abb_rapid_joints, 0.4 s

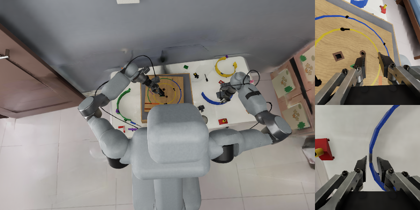R joints -38 23 -10 85 -17 -8 -80, 362 -456 66, -9 -1 -100, 99 5 -9, 23. L joints 9 -57 40 -73 -35 37 71, 412 -12 148, -35 -68 -65, -86 -5 51, 24. Camera -43 50 1316, 31 -1 -95, -5 -100 0
T_ROB_R: MoveAbsJ [-38.2,22.7,-10.0,85.2,-16.7,-8.0,-80.0], vmax, fine, tool0;
T_ROB_R: g_MoveTo 23.1;
T_ROB_L: MoveAbsJ [9.0,-56.8,39.9,-73.0,-35.4,37.0,70.6], vmax, fine, tool0;
T_ROB_L: g_MoveTo 23.7;

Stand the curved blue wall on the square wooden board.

T_ROB_R: MoveAbsJ [-35.8,22.7,-13.6,83.7,-15.3,-7.6,-78.9], vmax, fine, tool0;
T_ROB_R: g_MoveTo 22.8;
T_ROB_L: MoveAbsJ [7.6,-58.0,43.1,-71.6,-37.5,36.7,69.2], vmax, fine, tool0;
T_ROB_L: g_MoveTo 23.4;
